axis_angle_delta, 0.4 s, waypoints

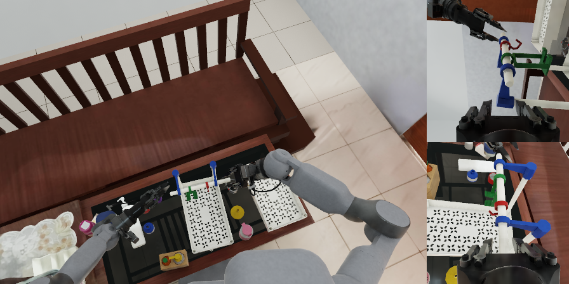R 473 4 272, 10 58 -81, 95 20 25, 33. L 462 242 272, 66 -75 -3, -5 -1 -100, 39. Camera 65 52 1461, 44 -1 -90, -3 -100 -1

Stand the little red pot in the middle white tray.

right position: -0.5 -2.9 4.0; rotation: 0.28 0.71 -0.64 0.4; gripper: 3.4
left position: 0.0 0.0 0.0; rotation: -0.40 0.74 -0.53 0.1; gripper: 3.9
